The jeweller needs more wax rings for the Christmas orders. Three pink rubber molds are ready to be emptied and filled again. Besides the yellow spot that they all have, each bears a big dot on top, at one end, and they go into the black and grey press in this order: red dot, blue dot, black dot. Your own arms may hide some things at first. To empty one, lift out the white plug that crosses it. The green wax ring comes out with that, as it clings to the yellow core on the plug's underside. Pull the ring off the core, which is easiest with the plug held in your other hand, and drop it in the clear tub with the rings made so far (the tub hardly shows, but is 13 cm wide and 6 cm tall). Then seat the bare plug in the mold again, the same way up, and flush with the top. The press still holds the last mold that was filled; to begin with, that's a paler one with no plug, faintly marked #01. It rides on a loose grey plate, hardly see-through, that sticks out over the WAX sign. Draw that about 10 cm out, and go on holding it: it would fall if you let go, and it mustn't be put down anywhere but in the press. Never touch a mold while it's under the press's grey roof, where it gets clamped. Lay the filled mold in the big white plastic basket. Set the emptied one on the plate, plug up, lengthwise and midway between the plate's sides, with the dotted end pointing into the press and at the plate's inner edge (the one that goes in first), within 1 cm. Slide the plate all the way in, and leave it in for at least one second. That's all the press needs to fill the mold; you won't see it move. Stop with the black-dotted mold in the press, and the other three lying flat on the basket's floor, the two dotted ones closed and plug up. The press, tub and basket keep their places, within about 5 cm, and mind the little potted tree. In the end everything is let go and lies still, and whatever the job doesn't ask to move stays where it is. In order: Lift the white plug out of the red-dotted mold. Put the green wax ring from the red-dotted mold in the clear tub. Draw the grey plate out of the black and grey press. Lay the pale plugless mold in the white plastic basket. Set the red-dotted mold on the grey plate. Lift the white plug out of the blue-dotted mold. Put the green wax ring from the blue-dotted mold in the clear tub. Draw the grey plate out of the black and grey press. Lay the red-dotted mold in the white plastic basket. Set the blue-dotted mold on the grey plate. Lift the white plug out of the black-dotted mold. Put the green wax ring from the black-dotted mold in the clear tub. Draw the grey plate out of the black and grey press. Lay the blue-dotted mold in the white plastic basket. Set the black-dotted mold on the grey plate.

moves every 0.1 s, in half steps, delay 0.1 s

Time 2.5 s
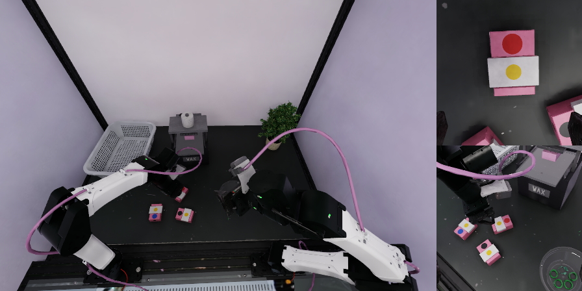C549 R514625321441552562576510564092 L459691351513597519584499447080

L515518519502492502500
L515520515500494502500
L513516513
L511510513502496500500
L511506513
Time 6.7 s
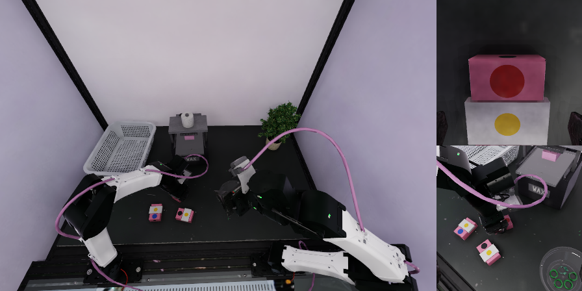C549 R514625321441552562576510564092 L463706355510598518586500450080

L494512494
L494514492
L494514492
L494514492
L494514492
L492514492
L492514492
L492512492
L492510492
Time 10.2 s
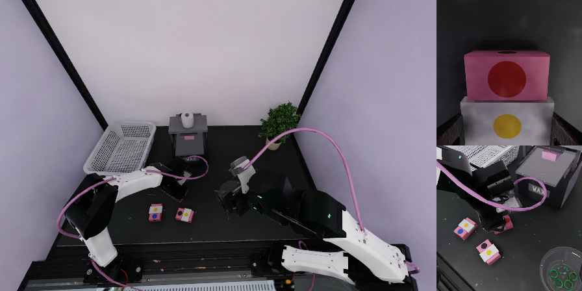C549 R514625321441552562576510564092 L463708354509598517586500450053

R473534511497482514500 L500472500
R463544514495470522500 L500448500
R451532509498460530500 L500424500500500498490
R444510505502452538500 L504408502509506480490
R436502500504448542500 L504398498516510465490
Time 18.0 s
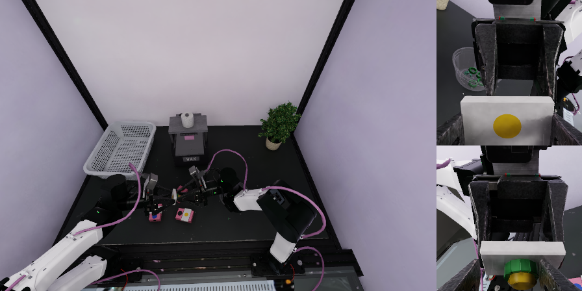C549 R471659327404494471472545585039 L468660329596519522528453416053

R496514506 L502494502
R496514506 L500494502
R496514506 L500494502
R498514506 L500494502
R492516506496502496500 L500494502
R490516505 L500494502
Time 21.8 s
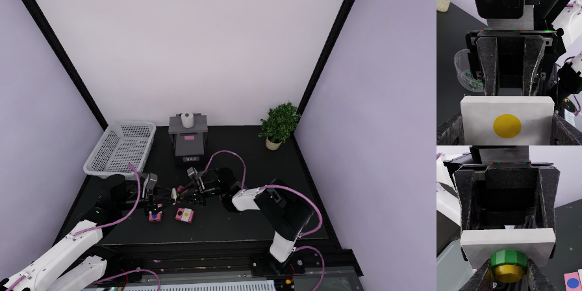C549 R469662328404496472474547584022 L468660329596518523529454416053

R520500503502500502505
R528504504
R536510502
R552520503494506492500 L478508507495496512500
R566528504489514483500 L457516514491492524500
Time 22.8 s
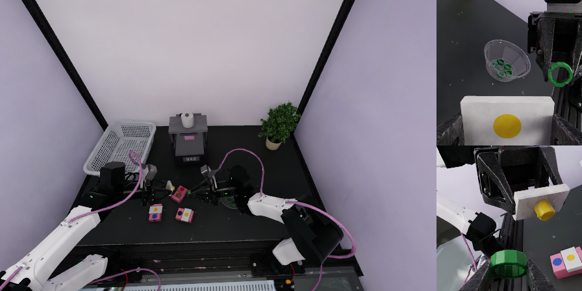C549 R482660330401506489494552585022 L462662338587541529546459421053

R569594524461538450500 L484588533473478561500
R569594522461538450500 L486584537475476561500
R569590522461538450500 L484582539477474561500
R567582522463538452500 L484580537476474563500
R567570526467538454500 L484578537476472563500
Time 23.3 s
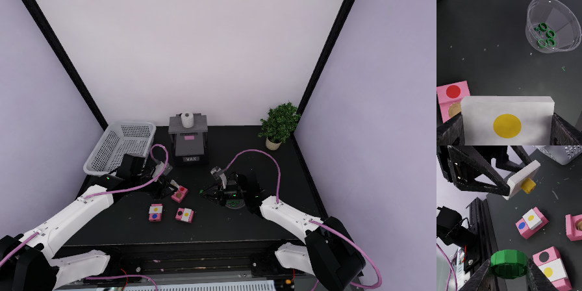C549 R493671335406532508528563572022 L464674346566570529564468430053

R567560528470538456500 L482576535477470561500
R567556528470538456500 L480576533477470561500
R567556528470538458500 L477580525477468561500
R567554528470538458500 L477578521478468563500
R567554526470538458500 L473588511481470557500
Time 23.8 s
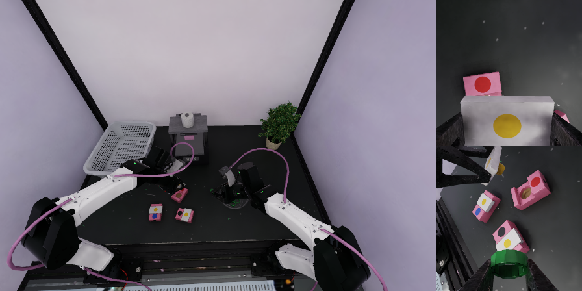C549 R503677340420555522557561554022 L467685355536590526579485440053

R565554526470538458500 L470596500483472551500
R551548517474530468500 L464576492486478537500
R553554517472532468500 L467546490491482526500
R555556519470534468500 L470518490495486516500
R559556525470540464500 L476506491497490512500
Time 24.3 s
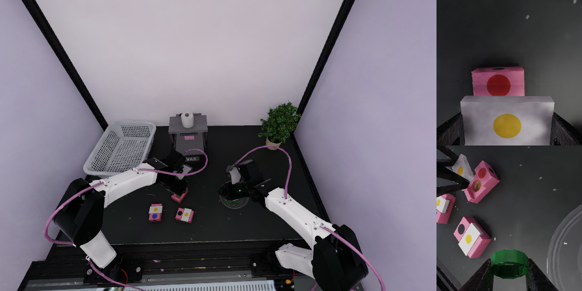C549 R512683344437573528577552537022 L465697356517596522585497447053

R563556528470542462500 L479506489495492510500
R565560524470544462500 L481506487495492510500
R565562522468546462500 L483506487496492508500
R561566517468546462500 L483506487496492508500
R555564515472544464500 L483506487496494508500
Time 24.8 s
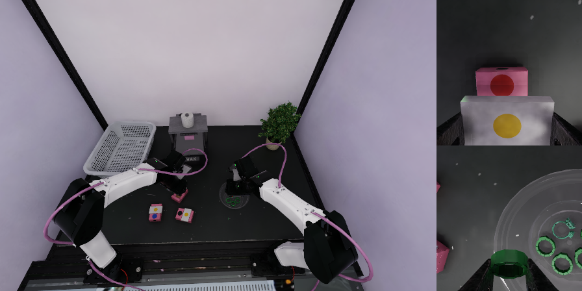C549 R520691350461588528592536513022 L465697356516596523585498448053

R546556509476536471500 L483506487496494508500
R534550502481530477500 L483506485496494508500
R524544499485524483500 L483506487496494508500
R516542495487520487500 L483506485496494508500
R512538495487516489500 L483506487496494508500
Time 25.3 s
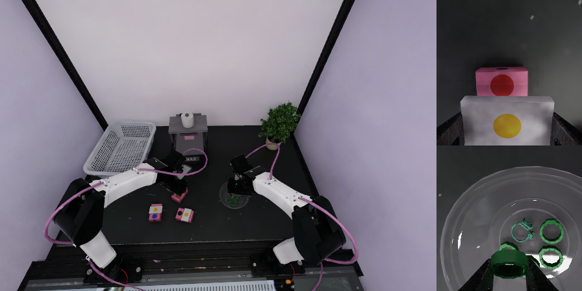C549 R525697352478594526597524497022 L465697356516596523585498448053

R510538495486514491500 L483506485496494508500
R510536495488514491500 L483506485496494508500
R508536496488514491500 L483506485496494508500
R506530496490512493500 L483506487496494508500
R506526496490510495500 L483506487496494508500
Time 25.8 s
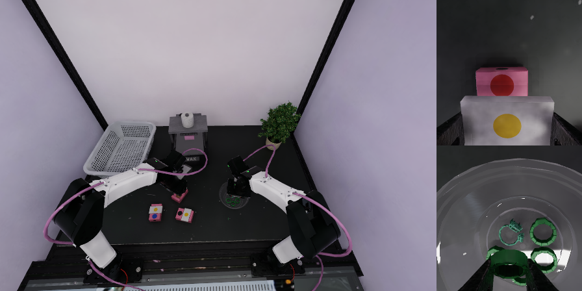C549 R526701351484596523598518492022 L465697356516596523586498448053

R504518496492510498500 L483506487496494508500
R504514498494508498500 L485506487496496508500
R504514496494508498500 L485506487496496508500
R504516496494506498500 L487506487496496506500
R502516494494506498500 L487506487496496506500
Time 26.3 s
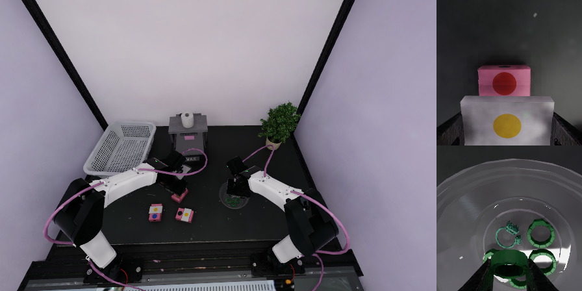C549 R527702352485596523598518490022 L465697356515596522586498449053

R502516494492506498500 L487506487496496506500
R502516494492506500500 L487504487496496506500
R504516494492506500500 L489504487496496506500
R504518494492506500500 L489506487496496506500
R504518494492506500500 L489504487496496506500
R504518494492506500500 L489504489496496506500
R504518494492506500500 L489504487496496506500
R504518494492506500500 L489504489496496506500
R504516494494504500500 L489504489498496506500
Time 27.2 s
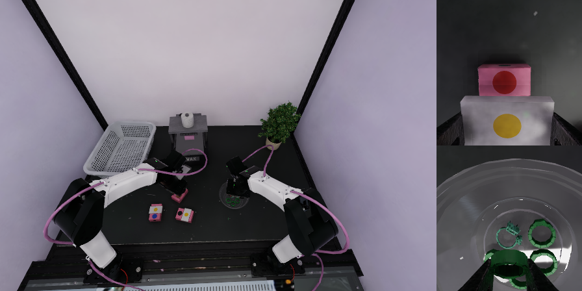C549 R526703351486596523598517489022 L464697356515596522586498449053

R504510496 L489504489498496506500
R502504496 L489504489498496506500
R502504496 L489504489496496506500
R502504496 L489504489496496506500
R502504496 L489504489496496504500
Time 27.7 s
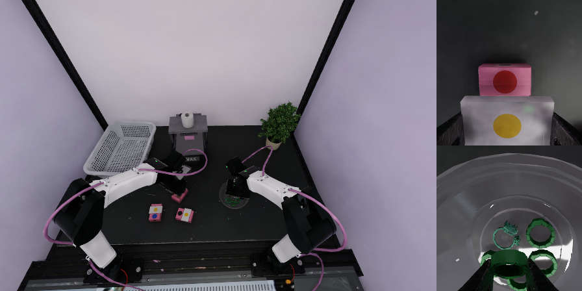C549 R527703351486597522598517488022 L464697356514597522586499449053

R502504496 L490504491
R502504496 L490504491
R502504496 L492504492
R502504496 L492504492
R502504496 L490504491
R502504496 L490504491
R502504496 L492504492
R502502496 L490504491
L490504491
L490504491
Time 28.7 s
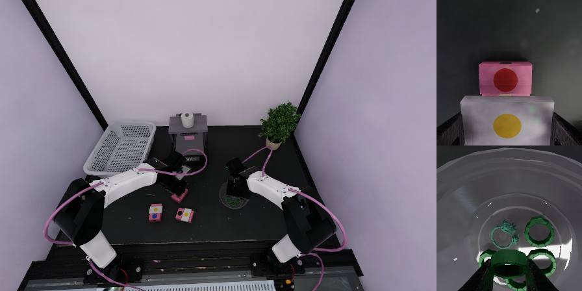C549 R527704351486597521598516488022 L464697356514597522586499450053

L490504491
L492504492
R500500500500502500519 L491512489
R500498502500502500519 L489520487
R500498502500500500515 L489526487
L491530489
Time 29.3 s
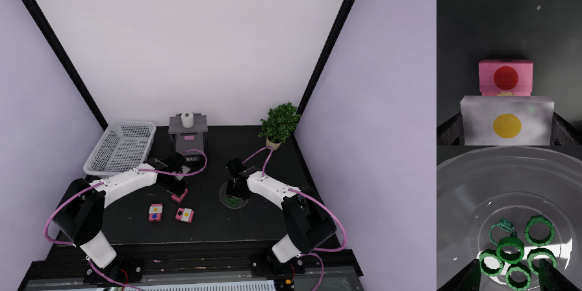C549 R527704351486597521598517488039 L463699354513597520587499450053

L494526496
L496526500
R500478502 L496522500
R500462502 L496518500
R500450502 L496514500
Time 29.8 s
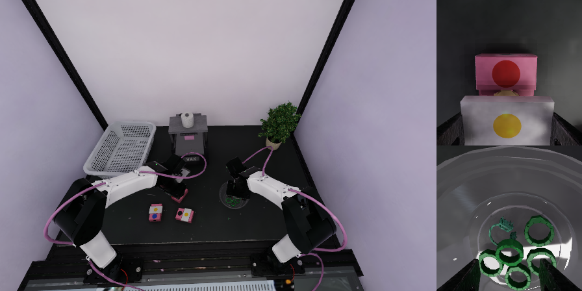C549 R527704350487597520598516487039 L463701354513597521587499450053

R498450504 L496514498
R498450502 L494514498
R500456500 L494514496
R500458500 L494514496
R498458502 L494514496
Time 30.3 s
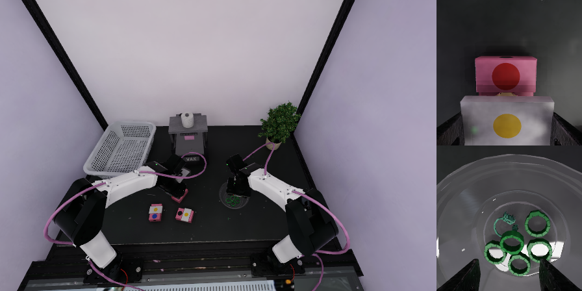C549 R527698351487597520598516487039 L463701354514597521587499450053

R498458502 L494514496
R498458502 L494514496
R498458502 L494514496
R498462502 L494514496
R500468500 L496510498
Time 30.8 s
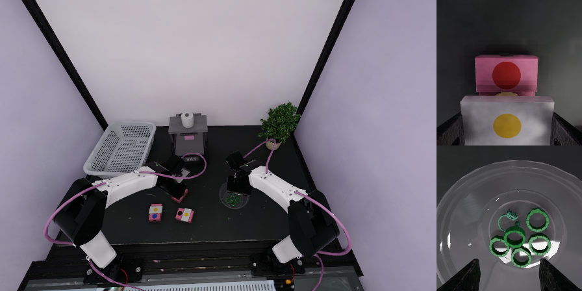C549 R527695351487597520598516487039 L463702354513597521587499450053

R498474500 L498506500
R498476502 L500504502
R498476504 L500504500
R498476504 L500504500
R496476506 L500504500
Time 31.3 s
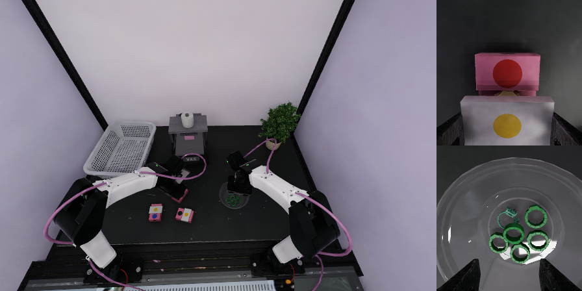C549 R527694350487597519598516487039 L463702354513597521587499451053

R496476506 L500504500
R496476506 L500504500
R496476506
R498478506
R498480504
R500488500
R500494498
R500496500
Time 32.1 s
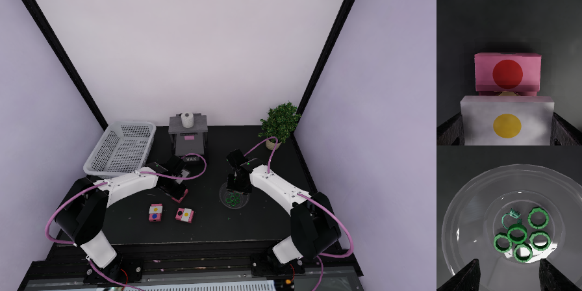C549 R527692351486597521598517487039 L463703354513597521587499451053

R500496500
R500496500
R500496500
R500496500
R500496500
R500496500
R500496500
R500496502
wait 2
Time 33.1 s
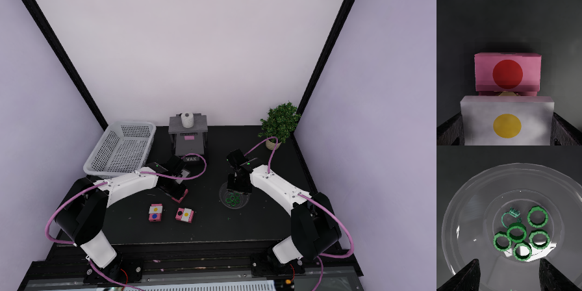C549 R527692351486597521598517487039 L463703354513597521587499451053

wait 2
R483494511507506512500 L498506500
R467488520515512527500 L498512498498500502500
R452482529520518539500 L498520496496500504500
R444484535523522547500 L496524496494500506500
R442490535523524551500 L496526494494500506500
R440492539523526553500 L496524494494500506500
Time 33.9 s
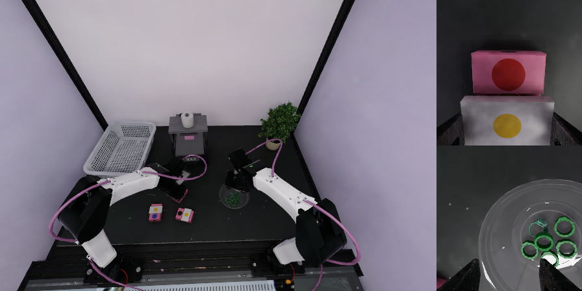C549 R521688355471590532592535483039 L462706353510598518587500451053

R436488540523526555500 L498514496
R431482544525526557500 L498508496
R429476544527524558525 L500502496
R428474542529524558525 L500502498
R426470542529522560517 L500502498
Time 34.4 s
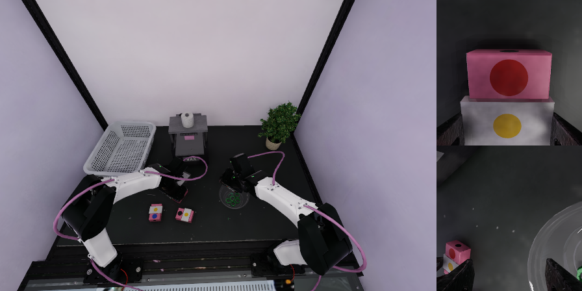C549 R512687361455575548576561477063 L462707353509598517587500451053

R427464544531524560500 L500504498
R431460546531524560500 L500504498
R433462546531524560500
R435470544531526560500 L500502496
R439472545529526560500 L500502498
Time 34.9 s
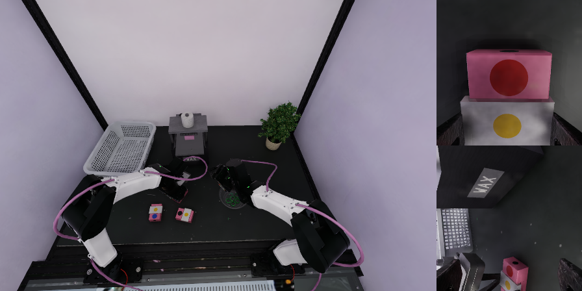C549 R500682367442550564551584480063 L462707353509598517587500451053

R443466545531528560500 L500504496
R447456545533528562500 L500502498
R451452543533528562500 L500502498
R458454538531526560500
R472458526527522550500
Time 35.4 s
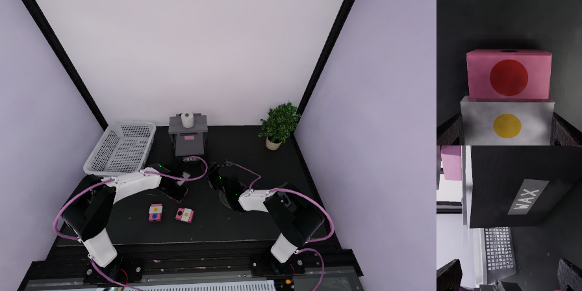C549 R490681375441525576524596487063 L462707353509598517587500451053

R479456525524518541500
R483452523520516535500
R483456523518512531500
R481464519515510527500
R483474515513508523500
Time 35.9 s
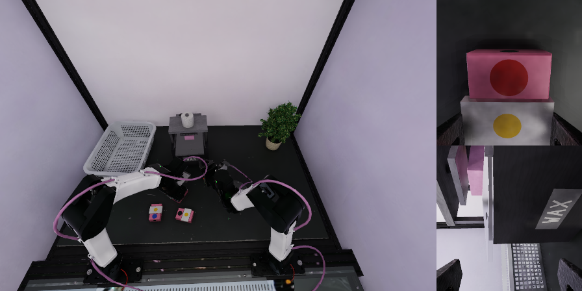C549 R487677380445509583509599495063 L462708353509598517587500451053

R483480513511506521500 L500502496
R483482513511506521500
R485486509509504519500
R488486501507502516500
R490488497505502512500
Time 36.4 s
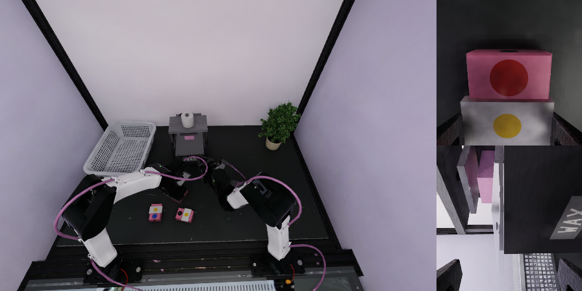C549 R485676383447504584504600498063 L462708353509598517587501451053

R492486496505502512500
R492488496505502510500
R492490494505500510500
R492492494503500510500
R492492494503500510500
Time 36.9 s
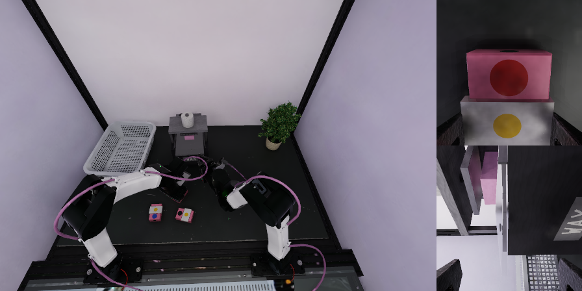C549 R485676383447503585502600498063 L462707353509598517587501451053

R492494494504500508500
R492494494504500508500
R492494494504500508500
R492494494504500508500
R492494494504500508500
R492494494504500508500
R492494494504500508500
R479494509504500508500 L482496501500502496500
R469494524504500508500 L464490502502504494500
R464496538502500506500 L450490501502502494500
R470496540 L442492499
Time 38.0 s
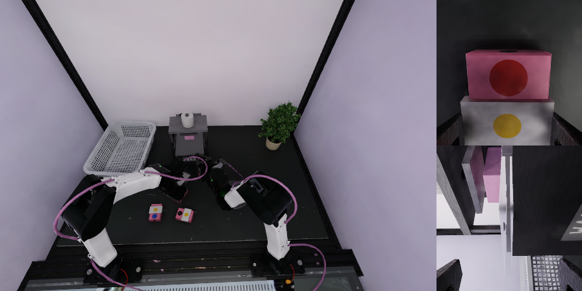C549 R481674386447499585499600500063 L461707353511598517587499450053

R478504531 L446492497
R484512527 L454492497
R487522523494500498500 L460492496
R489522521494500496500 L462492496
R491522522494500496500 L462492496
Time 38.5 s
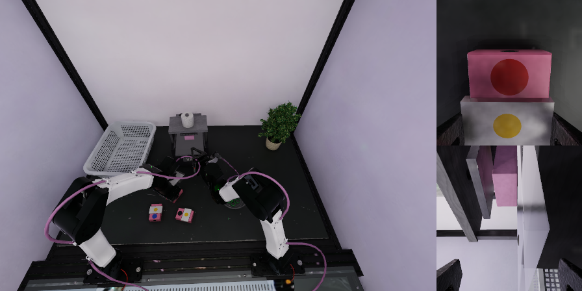C549 R476672391447497585497600502063 L454707353511598517587499450053

R493520520494500496500 L464492496
R495518518 L468492496
R499520514 L472492496
R501520510 L476492497
R504520506 L480496493500500504500
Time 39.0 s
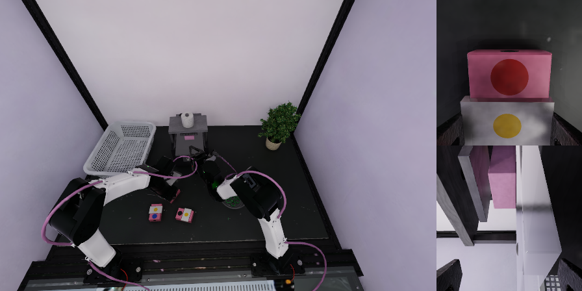C549 R475672393447497585497600502063 L452707353512598517586499450053

R504518506 L480502491498498506500
R506516506 L480500491498498506500
R506516506 L482500491
R506516506 L480500491
R504516506 L480500493
R504516506 L480500493
R504516506 L480500493
R504512504 L480500493
R504512504 L480500493
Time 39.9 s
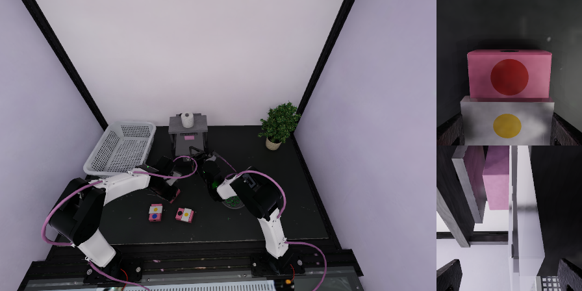C549 R475673393447498585498600501063 L452707353512598517586499450053

R504510504 L482500493
R502510504 L484500493
R502510504 L486500493
R502510504 L488500493
R502510504 L490500495
R502510504 L490500495
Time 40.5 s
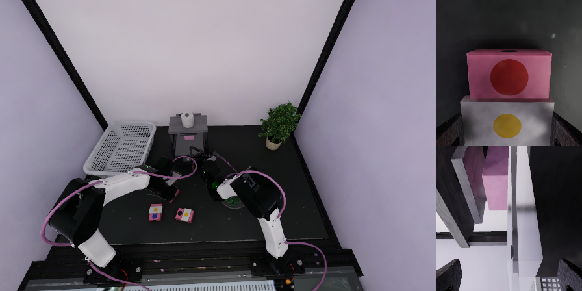C549 R475673393447499585498600501063 L451707353510598517587500450053

R502510504 L490500495
R502506502 L492500496
L492500496
L492500496
L492500496
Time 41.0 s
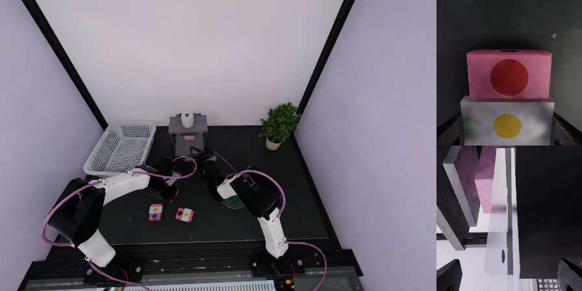C549 R475675394447500585499600500063 L451707353510598517587500450053

L492500496
L492500496
L494500496
L498500496
hold
hold
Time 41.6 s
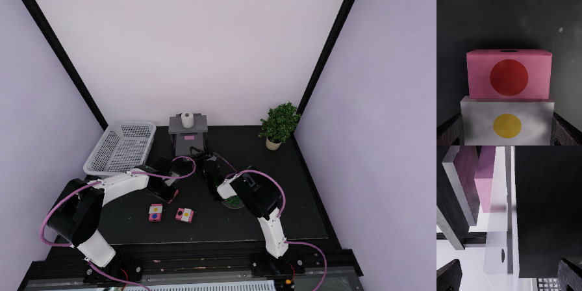C549 R475675394447500585499600499064 L450707353509598517587500451053

hold
R500500500502500502492 L502498498500500500527
R500500500502500500492 L502498498500500500527
R500498500502500500484 L504498502502500498521
R500500500502500500484 L513488517508500494500
R500500500500500502484 L517486525510500493500
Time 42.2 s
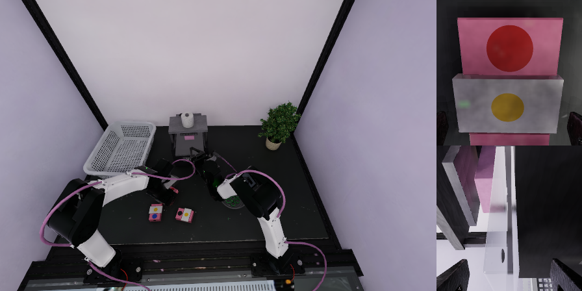C549 R475675394447500585499600499046 L448709349506599512587501451080

R500500500500500502484 L519484525510500493500
R500498500500500502484 L519484527511500491500
R500498500502500500484 L519484527511500491500
R500500500502500500484 L521484527511500491500
R500500500502500500485 L521484527510502493500
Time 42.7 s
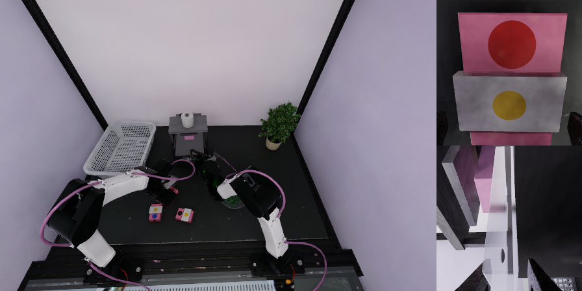C549 R475675394447500585499600499016 L447709349506599511587501451080

R500500500502500500488 L521484527512502493500
R500498500502500500491 L521484527512502493500
R500500500500500500493 L521484527512502493500
R500500500500500500495 L522484527513502491500
R500502500500500500495 L522484527511502491500
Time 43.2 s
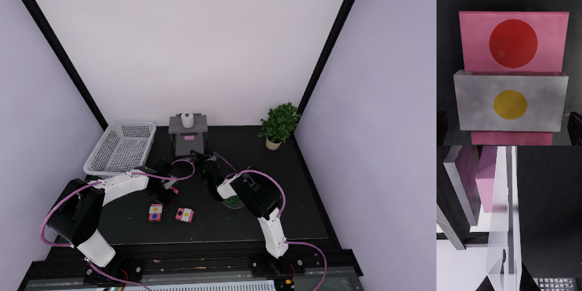C549 R475674394447499585499600500008 L447710348506599511587501451080

L522484527511502491500
L522484527513502491500
L521484527512502493500
L520484529512502493500
L520484529512502493500
L522484527513502491500
L522484527513502491500
L522484527513502491500
L522482529513502491500
L522482529513502491500
L520482529512502493500
L520482529512502493500
L520482529512502493500
L520482529512502493500
L520482529512502493500
L520482529512502493500
L519484527510502493500
L517484523508500492500
R501502490 L513456515506500494500
R501502480 L510430505504500496500
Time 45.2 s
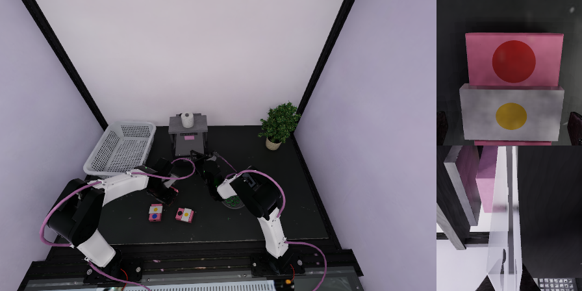C549 R475674394447499585499600500008 L448708351507599515587501451080

R502502472 L508406498
R504502456 L501398478506494498500
R507502444 L495406454504486502500
R508502432 L488420431502480504500
R505500444 L491448441500482506500
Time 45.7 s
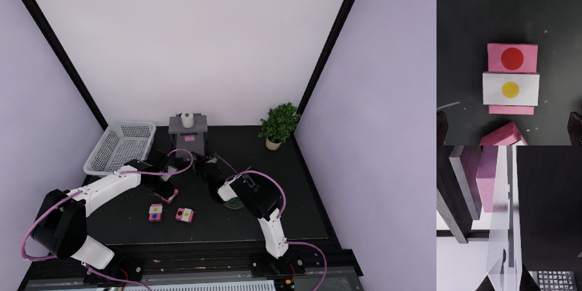C549 R476675389446498584499600502008 L449691349509597522588502453080

R507500446 L498446456502478504500
R507500444 L504440466504474506500
R508500434 L512424469506470504500
R506498428 L525410489510468503500
R508498430 L530412508512466501500
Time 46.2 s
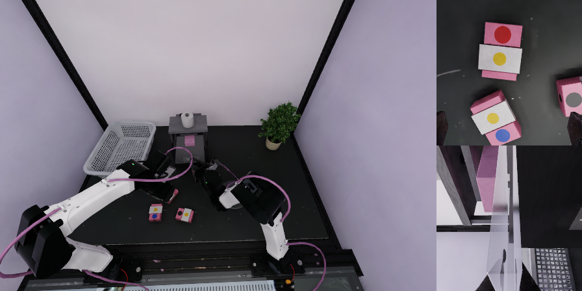C549 R477675381447498585499600501008 L452678344506596528592505462080

R508498430 L531420520512466503500
R510498430 L534442534510466505500
R510498430 L538462544506466504500
R510496432 L539468554508466504500
R509496448 L526482540506472504500
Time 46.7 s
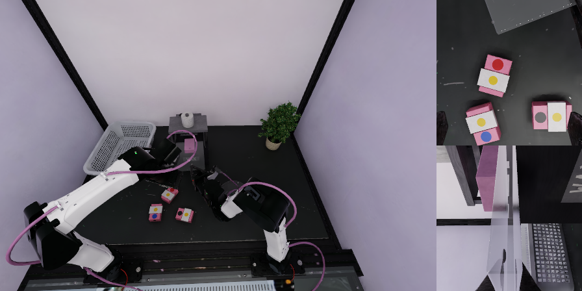C549 R477675370447499584499600501008 L462663353502592539598506480080

R508496464 L526484544508474502500
R507496480 L529484548508474500500
R507496484 L540478566512472499500
R507496482 L533488552510478501500
R507498490 L529496554510476501500
